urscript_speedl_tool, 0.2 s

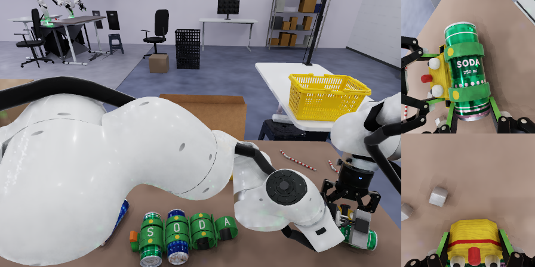R 434 570 439, -10 96 -26, 93 -1 -38, 75. L 355 561 400, 57 77 30, -32 54 -78, 53. Camera 595, 1 54 84, 100 -1 0

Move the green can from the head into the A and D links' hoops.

speedl(in_tool([-0.001, -0.003, 0.000, 0.00, 0.00, 0.00]), a=5) # right
rq_move(155) # right
speedl(in_tool([-0.041, -0.002, -0.022, 0.00, 0.00, 0.00]), a=5) # left
rq_move(218) # left
